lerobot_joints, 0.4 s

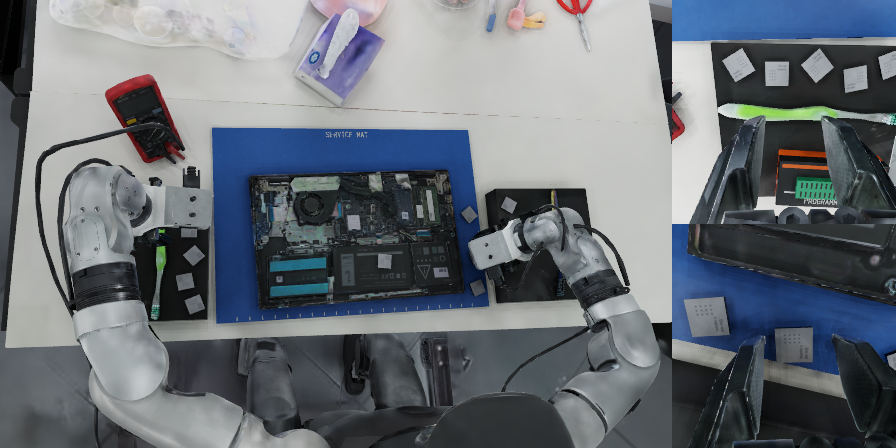R joints -63 -68 69 23 10 -13 70, 272 -221 20, -8 25 -96, 96 29 0, 39. L joints -85 78 -84 42 -29 -15 -86, 295 289 125, -2 -25 -97, -100 0 2, 34. Camera 150 200 858, 20 -20 -96, -3 -98 19
{"right_j1.pos": -63.2, "right_j2.pos": -67.9, "right_j3.pos": 68.8, "right_j4.pos": 22.7, "right_j5.pos": 10.4, "right_j6.pos": -12.6, "right_j7.pos": 70.2, "right_grip.pos": 46, "left_j1.pos": -85.3, "left_j2.pos": 78.4, "left_j3.pos": -84.3, "left_j4.pos": 42.1, "left_j5.pos": -28.8, "left_j6.pos": -14.5, "left_j7.pos": -86.1, "left_grip.pos": 40}

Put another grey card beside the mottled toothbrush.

{"right_j1.pos": -62.7, "right_j2.pos": -66.8, "right_j3.pos": 69.3, "right_j4.pos": 24.1, "right_j5.pos": 9.5, "right_j6.pos": -12.9, "right_j7.pos": 69.6, "right_grip.pos": 0, "left_j1.pos": -85.3, "left_j2.pos": 78.4, "left_j3.pos": -84.3, "left_j4.pos": 42.1, "left_j5.pos": -28.8, "left_j6.pos": -14.5, "left_j7.pos": -86.1, "left_grip.pos": 41}
